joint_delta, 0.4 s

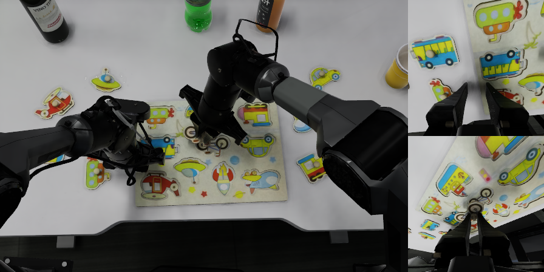R joints 41 124 -89 18 63 72, 282 0 62, -20 20 -96, -67 -74 -2, 12. L joints -36 105 -47 2 35 -29, 235 146 18, 0 0 -100, -13 -99 0, 35. Camera 5 1 853, 32 0 -95, 0 -100 0

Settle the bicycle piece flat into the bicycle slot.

R484518553492464383488 L504517506497492502499
